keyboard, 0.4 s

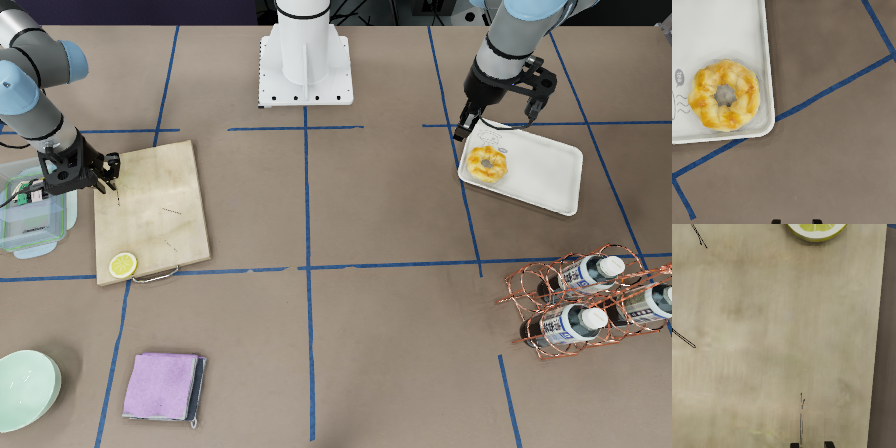R -495 754 423, 0 100 -1, -92 0 -38, 20. L 286 605 488, 1 100 0, -45 0 -89, 24. Camera 810, 4 91 41, 100 -4 0

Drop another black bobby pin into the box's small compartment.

R> a1 f1 x1
